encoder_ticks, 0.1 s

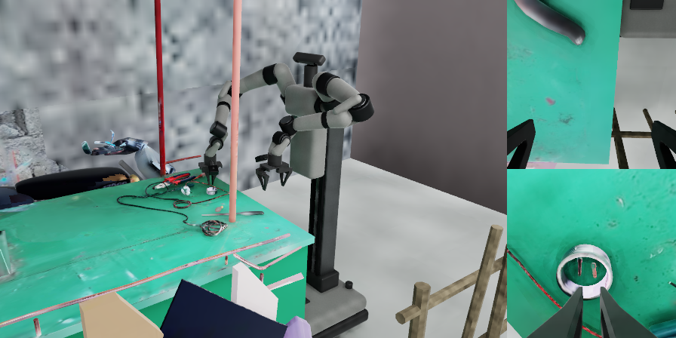R joints -58 48 -77 -103 22 59 -35, 397 -192 54, 2 1 -100, 94 -35 1, 12. L joints -54 72 -74 -142 -7 59 -57, 310 172 141, 3 0 -100, -100 1 -3, 89. Camera 1312 1494 817, -53 -78 -34, -83 56 0
1393,2594,1176,876,2301,2715,1647,12,1433,2870,1209,430,1969,2721,1396,89

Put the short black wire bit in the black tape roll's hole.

1389,2595,1174,874,2304,2724,1644,12,1437,2874,1206,429,1968,2718,1401,89
